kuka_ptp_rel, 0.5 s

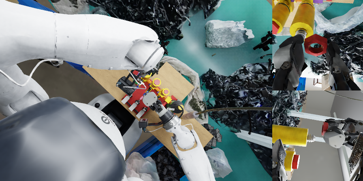R joints 24 -23 -48 -124 -118 32 -19, 302 -39 346, 10 100 -2, -19 4 98, 99. L joints -73 -88 54 -101 80 -37 46, 364 55 380, 5 1 -100, -7 100 1, 32. Camera 241 -31 985, 6 6 -100, 69 -73 0

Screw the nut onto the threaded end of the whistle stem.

R: PTP_REL {A1 -2.93, A2 -0.11, A3 1.26, A4 0.99, A5 0.30, A6 1.92, A7 0.58}
R: GRIP(100.3)
L: PTP_REL {A1 1.32, A2 -2.10, A3 -1.67, A4 3.42, A5 4.87, A6 4.28, A7 3.71}
L: GRIP(0.0)
